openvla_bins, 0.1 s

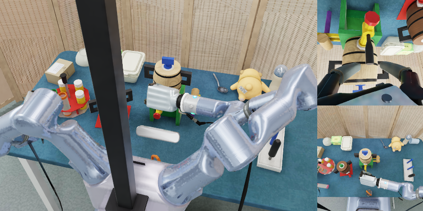R 1 -21 1128, -1 -10 99, -100 -5 -1, 30, tips 3 73 131, 5 126 139, -7 87 84, -25 86 81, -44 91 80. L -480 -35 1384, 71 -18 68, -65 -55 53, 45, tips -1 61 137, 1 127 145, 11 83 87, 29 84 82, 48 90 80. Camera 1050, 0 -69 -72

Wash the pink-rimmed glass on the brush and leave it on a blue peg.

128 128 128 128 128 128 93 128 128 128 128 128 128 128 128 128 128 128 128 128 128 128 126 133 123 123 129 143 145 128 128 128 128 128 128 128 128 128 128 128 128 128 128 128
